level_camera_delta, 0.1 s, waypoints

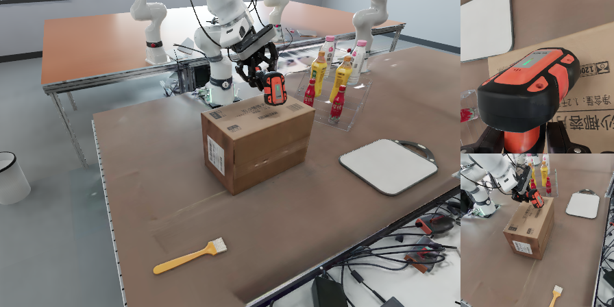R 123 339 839, 50 86 8, -79 50 -37, 38. Camera 665, 0 61 80, 100 0 0

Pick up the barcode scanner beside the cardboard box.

R482495488501500500462
